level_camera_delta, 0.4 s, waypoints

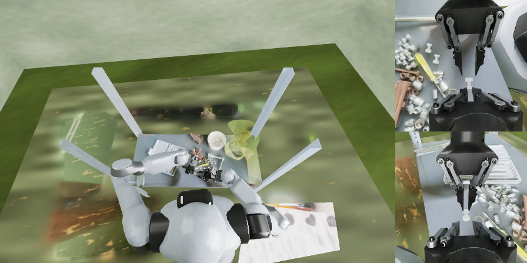R -30 1323 362, -69 68 25, 34 0 94, 26. L -64 1320 375, 22 97 -8, -33 0 -94, 10. Camera 1400, -2 87 49, 100 2 0

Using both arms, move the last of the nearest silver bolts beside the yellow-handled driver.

R491502504500500500497 L500500500500500500490
